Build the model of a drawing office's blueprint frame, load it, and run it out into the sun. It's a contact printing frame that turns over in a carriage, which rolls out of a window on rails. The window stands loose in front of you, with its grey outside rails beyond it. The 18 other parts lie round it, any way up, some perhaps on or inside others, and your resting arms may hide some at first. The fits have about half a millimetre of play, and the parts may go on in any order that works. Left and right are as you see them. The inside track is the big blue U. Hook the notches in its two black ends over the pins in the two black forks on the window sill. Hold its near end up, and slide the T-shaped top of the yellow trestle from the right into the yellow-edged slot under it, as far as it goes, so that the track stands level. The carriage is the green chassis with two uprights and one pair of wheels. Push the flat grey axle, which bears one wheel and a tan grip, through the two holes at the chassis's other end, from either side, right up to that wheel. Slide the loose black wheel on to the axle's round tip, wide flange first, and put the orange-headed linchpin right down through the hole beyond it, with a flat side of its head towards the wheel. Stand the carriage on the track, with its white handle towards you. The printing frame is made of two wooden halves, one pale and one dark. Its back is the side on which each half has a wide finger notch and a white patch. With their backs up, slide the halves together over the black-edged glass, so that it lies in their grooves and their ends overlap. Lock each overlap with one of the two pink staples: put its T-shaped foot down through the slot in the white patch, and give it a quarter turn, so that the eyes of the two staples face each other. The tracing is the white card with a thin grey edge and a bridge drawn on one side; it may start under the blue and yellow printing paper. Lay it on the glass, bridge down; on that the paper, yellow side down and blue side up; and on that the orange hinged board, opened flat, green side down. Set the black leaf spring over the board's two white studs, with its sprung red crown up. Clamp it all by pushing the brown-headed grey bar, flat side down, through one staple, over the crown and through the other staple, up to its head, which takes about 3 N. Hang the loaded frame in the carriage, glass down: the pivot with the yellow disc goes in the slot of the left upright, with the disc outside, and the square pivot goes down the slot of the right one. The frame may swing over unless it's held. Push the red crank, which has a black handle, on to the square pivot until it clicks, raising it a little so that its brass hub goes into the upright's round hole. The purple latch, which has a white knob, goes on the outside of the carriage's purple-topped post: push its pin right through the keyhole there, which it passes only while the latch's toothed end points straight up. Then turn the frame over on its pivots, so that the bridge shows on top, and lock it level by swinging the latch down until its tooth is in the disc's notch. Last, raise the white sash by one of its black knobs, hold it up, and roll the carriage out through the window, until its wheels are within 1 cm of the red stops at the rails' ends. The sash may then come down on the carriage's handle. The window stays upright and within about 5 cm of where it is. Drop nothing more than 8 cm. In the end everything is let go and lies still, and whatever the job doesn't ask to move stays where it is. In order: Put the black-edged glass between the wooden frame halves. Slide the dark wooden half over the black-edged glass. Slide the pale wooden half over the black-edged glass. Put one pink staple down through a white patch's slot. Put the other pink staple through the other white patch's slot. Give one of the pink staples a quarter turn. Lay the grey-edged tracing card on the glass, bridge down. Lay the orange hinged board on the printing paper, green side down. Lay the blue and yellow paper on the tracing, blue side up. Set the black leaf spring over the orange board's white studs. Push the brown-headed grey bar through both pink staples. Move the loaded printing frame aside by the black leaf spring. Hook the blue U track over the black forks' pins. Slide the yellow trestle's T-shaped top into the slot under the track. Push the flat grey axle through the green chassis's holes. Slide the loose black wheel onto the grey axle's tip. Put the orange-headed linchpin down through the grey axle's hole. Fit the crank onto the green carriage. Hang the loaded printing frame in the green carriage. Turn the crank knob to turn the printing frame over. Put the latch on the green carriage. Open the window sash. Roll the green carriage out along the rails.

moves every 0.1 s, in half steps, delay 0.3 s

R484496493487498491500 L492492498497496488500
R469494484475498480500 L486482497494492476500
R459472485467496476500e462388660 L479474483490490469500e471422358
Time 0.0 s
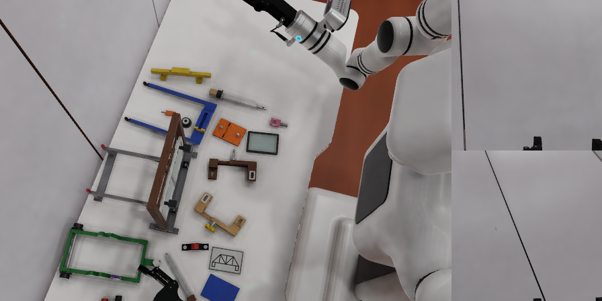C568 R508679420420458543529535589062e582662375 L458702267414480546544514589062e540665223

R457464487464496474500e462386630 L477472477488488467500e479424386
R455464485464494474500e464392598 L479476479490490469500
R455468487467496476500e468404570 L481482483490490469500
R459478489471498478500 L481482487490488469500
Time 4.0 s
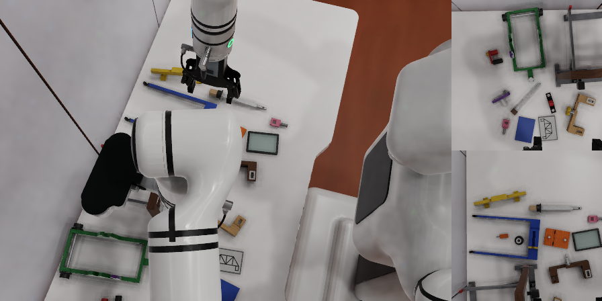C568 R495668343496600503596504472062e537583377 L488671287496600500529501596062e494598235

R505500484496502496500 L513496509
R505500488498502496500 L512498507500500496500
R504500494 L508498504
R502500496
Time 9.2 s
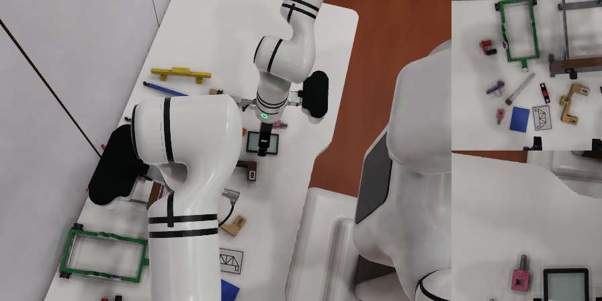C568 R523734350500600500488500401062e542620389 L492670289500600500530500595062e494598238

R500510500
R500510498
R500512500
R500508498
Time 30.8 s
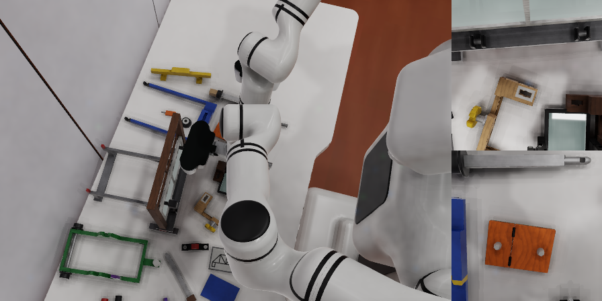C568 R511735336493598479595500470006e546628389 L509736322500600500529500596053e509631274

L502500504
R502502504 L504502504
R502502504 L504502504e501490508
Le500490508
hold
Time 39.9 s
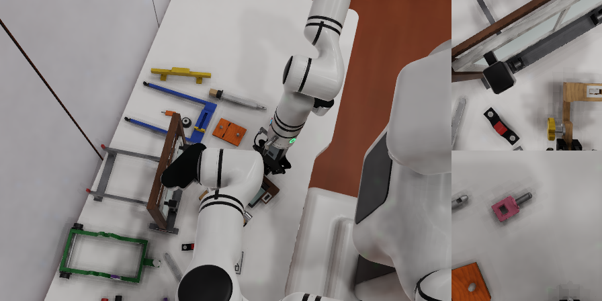C568 R525734330486598488566500425006e551636389 L502731303500600501572500569008e498625255

R523500485500520500495 L511500511500520500492
R515504489500510500495 L510508507498516500492
R510508497500508500495 L508512506498514500492
R508508495500508500495 L510514505500512500492
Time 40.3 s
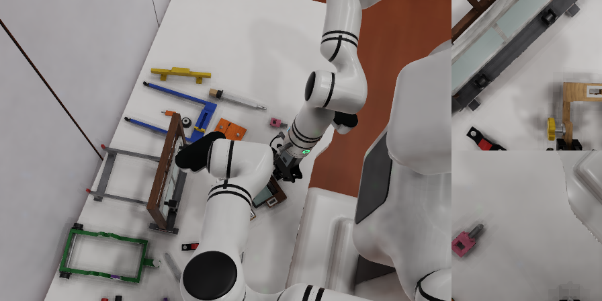C568 R531734327485598491549500413006e554643386 L505731306500600501585500553008e499625258

R506506496 L508510502500508500492e504514500
R504504496 L502510500
L502512500
L502514498
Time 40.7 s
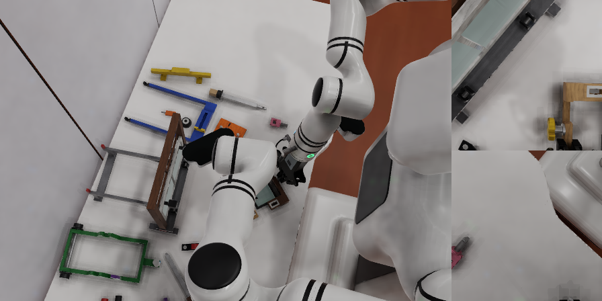C568 R533735326485599492545500411006e555645384 L507733307500600501589500545008e500626260

L502512498
L500506496
L500504498
L500504498
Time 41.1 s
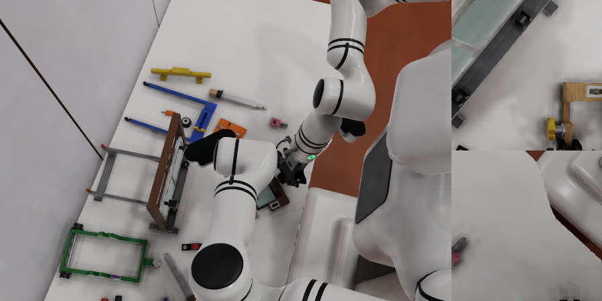C568 R533735326485598492545500411006e555645384 L507736308500600500589500545008e501628260

L500504498
L500504498
L500504498
L500504498
L500504498
L500504498
L500504498
L500504498
L500504498
L500504498
R490500499 L500504498
R482500497 L500504498
R480498495 L500504498
R478498493 L500504498
R479498491 L500504498
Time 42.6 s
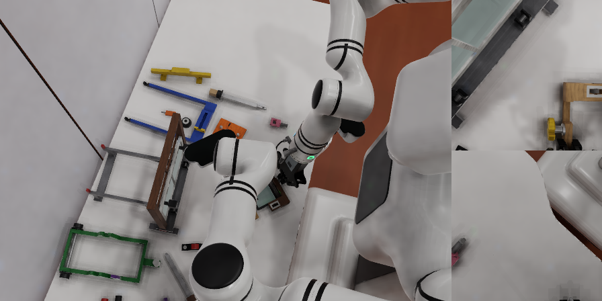C568 R533736326486599493545500411006e555645383 L507736308500600500589500545008e501629260

R479498491 L500504498
R482496493 L500504498
R484496493 L500504498
R486494493 L500504498
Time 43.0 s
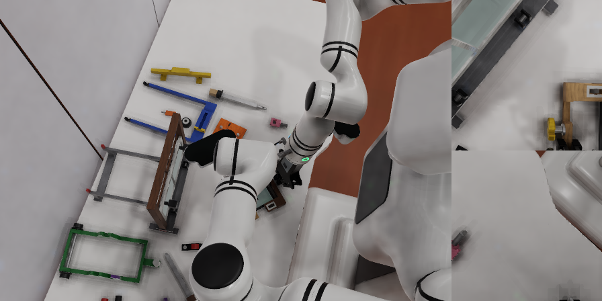C568 R531736326486599493545500410006e554645382 L507736308500600500589500545008e501629260

R488494493 L500504498
R488494493 L500504498
R490494493 L500504498
R490492493 L500504498
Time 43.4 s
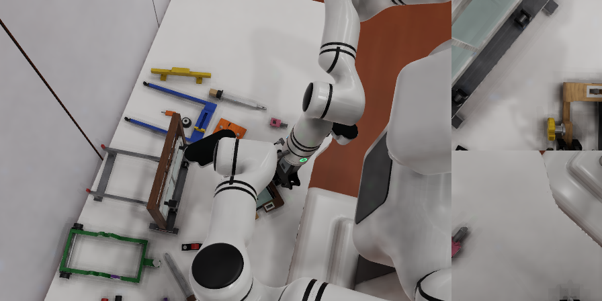C568 R530736326486599493544500410005e553645382 L507736308500600500589500545008e501629260

R490492493 L500504498
R491494491 L500504498
R491498491 L500504498
R489498491 L500504498
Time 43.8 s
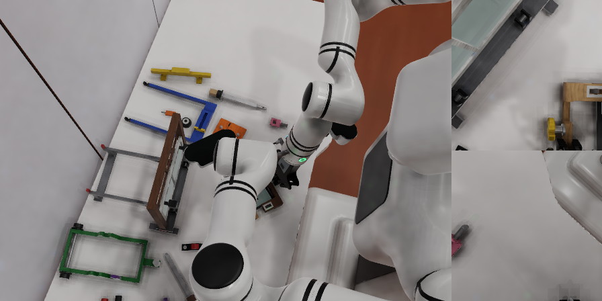C568 R529735326486599493544500410006e553645382 L507736308500600500589500545008e501629260

R489498491 L500504498
R491496491 L500504498
R493496492 L500504498
R493496492 L500504498
